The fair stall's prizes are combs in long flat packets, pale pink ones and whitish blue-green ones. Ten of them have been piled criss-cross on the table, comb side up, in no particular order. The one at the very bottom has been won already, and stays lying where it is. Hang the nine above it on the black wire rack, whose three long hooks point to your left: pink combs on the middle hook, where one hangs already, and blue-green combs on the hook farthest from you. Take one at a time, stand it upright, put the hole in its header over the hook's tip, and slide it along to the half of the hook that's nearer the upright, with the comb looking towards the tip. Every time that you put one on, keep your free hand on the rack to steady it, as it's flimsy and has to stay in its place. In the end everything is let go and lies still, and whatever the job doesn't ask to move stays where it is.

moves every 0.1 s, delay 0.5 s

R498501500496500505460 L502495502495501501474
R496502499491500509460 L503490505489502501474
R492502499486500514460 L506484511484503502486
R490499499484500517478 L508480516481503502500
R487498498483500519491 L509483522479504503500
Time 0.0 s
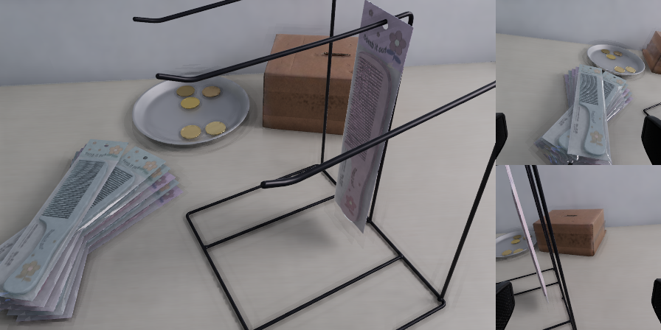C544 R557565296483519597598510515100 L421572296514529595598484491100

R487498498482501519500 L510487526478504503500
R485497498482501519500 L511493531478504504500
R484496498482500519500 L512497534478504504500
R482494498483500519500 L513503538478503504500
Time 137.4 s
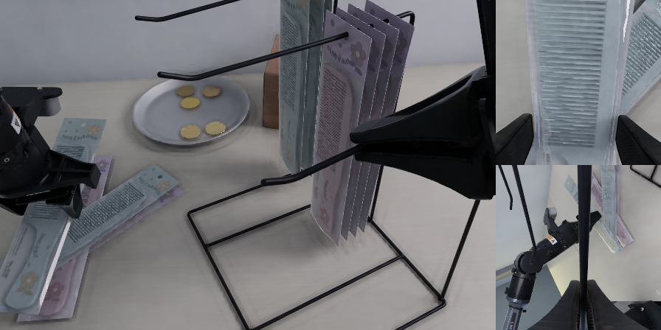C544 R514547298422546542527586456004 L434599334499598522599504490060

L510473501523515498500
L511473501523515498500
L512473501523515497500
L512474501522515496500
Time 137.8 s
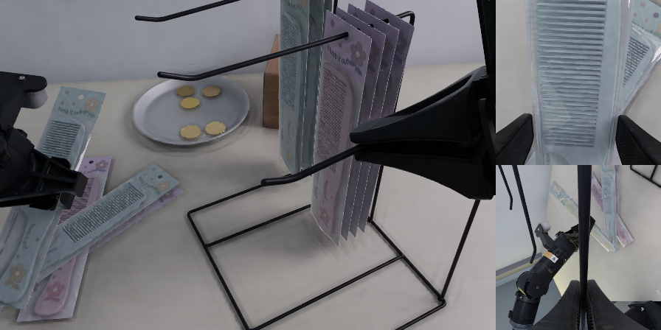C544 R514547298422546542527586456004 L435591334502589546597510477060

L514474501521516494500
L514474501520517493500
L516475500519518492500
L518475499517519492500
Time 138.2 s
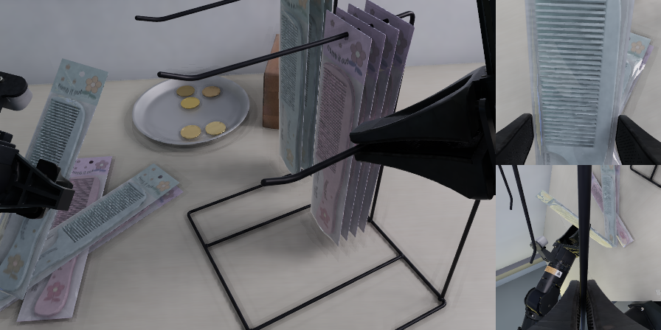C544 R514547298422546542527586456004 L437586333511578562593514466060

L520477498514520490500
L521478498512520489500
L522482498508522488500
L523488498505522488500
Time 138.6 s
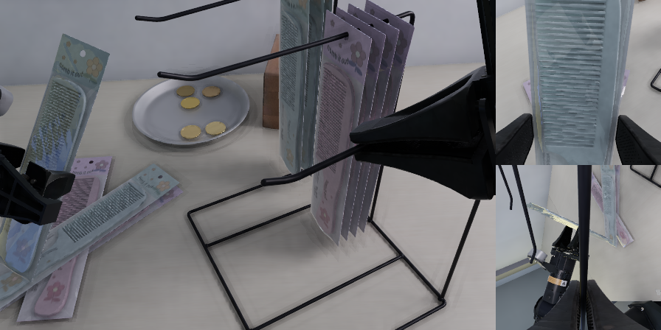C544 R514547298422546542527586456004 L441579332529561574586517452060

L523491499501523488500
L522490502500522488500
L515491503500516491500
L512494503500513493500
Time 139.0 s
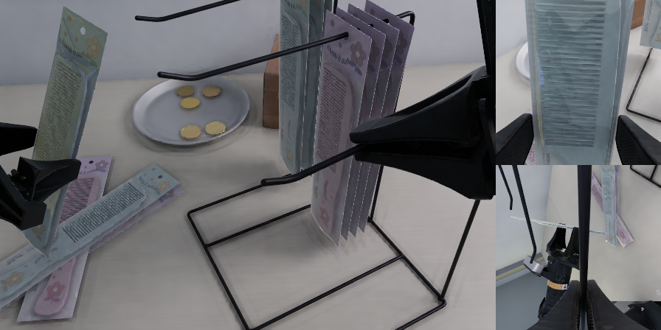C544 R514547298422546542527586456004 L446574332548548573577516439060

L511495504500511494500
L511496505499511495500
L510496506499508496500
L509497506500506498500
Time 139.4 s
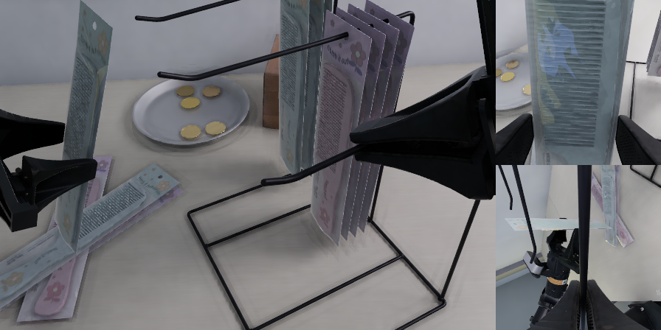C544 R514547298422546542527586456004 L453573331570540560563507422060

L508498506500504498500
L507498506501503499500
L507497504
L505496503
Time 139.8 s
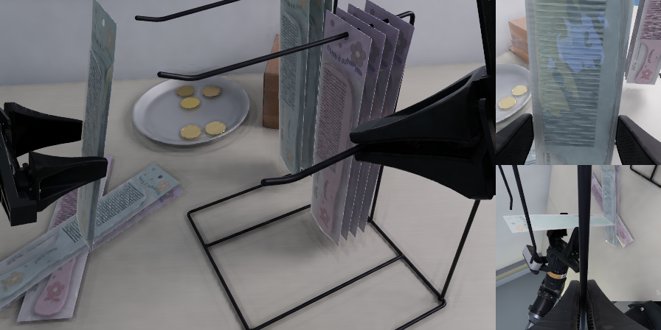C544 R514547298422546542527586456004 L456573332579536550553502415060

L504495502
L503495503
L503495503
L503495503
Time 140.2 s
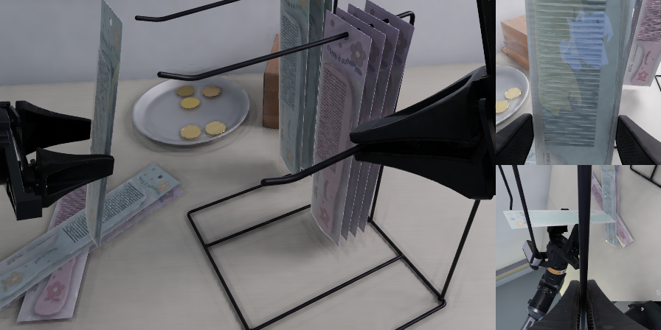C544 R514547298422546542527586456004 L457574333581536547551500414060

L503496502
L502497501
hold
hold
hold
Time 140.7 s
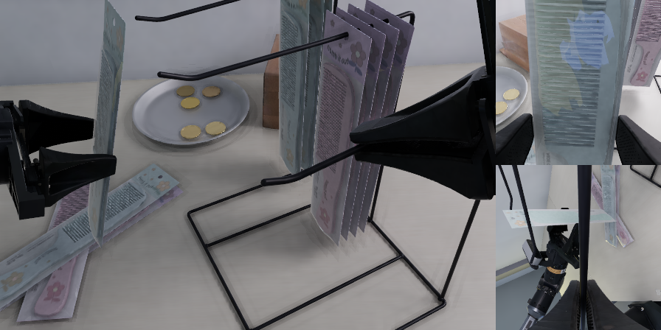C544 R514547298422546542527586456004 L458573333581535547550500413060

hold
L502501501
L504502503
L506504505
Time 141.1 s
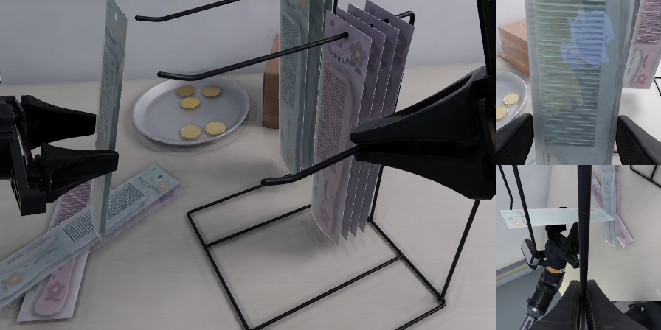C544 R514547298422546542527586456004 L459572334581535547549501413060

L503503505
L502503505
L501503504
L501503504
L500503504
L499503504
L498502503
